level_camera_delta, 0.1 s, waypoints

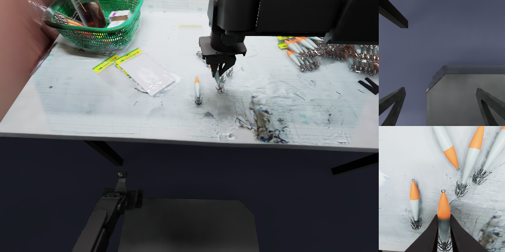R 84 339 358, 2 100 2, 99 -2 13, 15. L -231 746 88, 1 94 35, 100 -1 -3, 99. Base. Camera 400, 2 88 48, 100 -2 0

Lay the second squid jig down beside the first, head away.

R495504496500507501485 L499500500501500501500 B500500500
